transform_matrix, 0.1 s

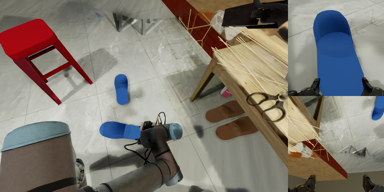R 433 -200 701, 84 0 -54, 0 100 1, 88. L 368 68 24, 16 61 -78, 96 -27 -1, 78. Camera 159 9 857, 51 3 -86, 1 -100 -3
right matrix: -0.540 0.002 0.841 0.433 0.006 1.000 0.002 -0.200 -0.841 0.006 -0.540 0.701; gripper: 0.088
left matrix: 0.210 0.964 0.163 0.368 0.748 -0.265 0.608 0.068 0.629 -0.005 -0.777 0.024; gripper: 0.078

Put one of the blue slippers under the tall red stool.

right matrix: -0.539 0.002 0.842 0.434 0.006 1.000 0.002 -0.200 -0.842 0.006 -0.539 0.701
left matrix: 0.203 0.964 0.171 0.388 0.734 -0.266 0.625 0.094 0.648 -0.001 -0.762 0.056; gripper: 0.058
